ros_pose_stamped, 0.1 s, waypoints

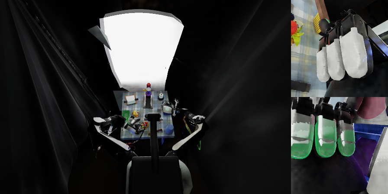R 547 -192 33, 63 0 -78, 0 -100 1, 28, tips 49 104 68, 59 58 79, 27 85 -5, 45 78 -12, 57 80 -32. L 296 63 86, 38 -65 -66, -86 -51 0, 89, tips 31 -132 75, 37 -17 85, 18 -76 6, 34 -76 -8, 49 -75 -21. Camera -171 38 1256, 55 -1 -84, -1 -100 0
right_pose: {position: {x: 0.5465, y: -0.1920, z: 0.0326}, orientation: {x: 0.942, y: 0.003, z: 0.335, w: 0.002}}
right_gripper: {position: 0.0283}
right_thumb: {thumb_x: 0.0495, thumb_y: 0.1042, thumb_z: 0.0685}
right_index: {index_x: 0.0590, index_y: 0.0578, index_z: 0.0792}
right_middle: {middle_x: 0.0271, middle_y: 0.0849, middle_z: -0.0045}
right_ring: {ring_x: 0.0450, ring_y: 0.0781, ring_z: -0.0121}
right_little: {little_x: 0.0565, little_y: 0.0805, little_z: -0.0317}
left_pose: {position: {x: 0.2958, y: 0.0626, z: 0.0863}, orientation: {x: 0.791, y: -0.452, z: 0.358, w: 0.203}}
left_gripper: {position: 0.0894}
left_thumb: {thumb_x: 0.0307, thumb_y: -0.1320, thumb_z: 0.0751}
left_index: {index_x: 0.0366, index_y: -0.0172, index_z: 0.0851}
left_middle: {middle_x: 0.0184, middle_y: -0.0760, middle_z: 0.0055}
left_ring: {ring_x: 0.0336, ring_y: -0.0755, ring_z: -0.0079}
left_little: {little_x: 0.0485, little_y: -0.0753, little_z: -0.0211}

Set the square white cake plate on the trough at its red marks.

right_pose: {position: {x: 0.5432, y: -0.1891, z: 0.0297}, orientation: {x: 0.945, y: 0.005, z: 0.327, w: 0.003}}
right_gripper: {position: 0.0000}
right_thumb: {thumb_x: 0.0499, thumb_y: 0.0966, thumb_z: 0.0665}
right_index: {index_x: 0.0583, index_y: 0.0661, index_z: 0.0759}
left_pose: {position: {x: 0.2955, y: 0.0626, z: 0.0862}, orientation: {x: 0.791, y: -0.453, z: 0.359, w: 0.203}}
left_gripper: {position: 0.0947}
left_thumb: {thumb_x: 0.0310, thumb_y: -0.1308, thumb_z: 0.0752}
left_index: {index_x: 0.0369, index_y: -0.0185, index_z: 0.0850}
